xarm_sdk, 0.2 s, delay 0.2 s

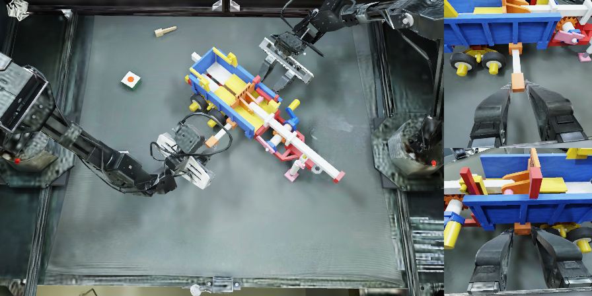R 140 -95 70, -67 61 -42, 67 74 1, 24. L -5 38 67, 63 -59 -51, -68 -74 2, 18. Camera -362 5 993, 35 0 -93, 1 -100 0
right.set_servo_cartesian([139.9, -94.5, 70.0, 178.3, -65.0, 139.4])
right.set_gripper_position(333)
left.set_servo_cartesian([-4.6, 37.8, 66.5, 177.8, -59.4, -40.6])
left.set_gripper_position(253)

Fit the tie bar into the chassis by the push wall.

right.set_servo_cartesian([139.8, -94.5, 70.2, 178.6, -65.0, 139.2])
right.set_gripper_position(0)
left.set_servo_cartesian([6.3, 28.3, 66.5, 177.9, -59.6, -40.7])
left.set_gripper_position(0)
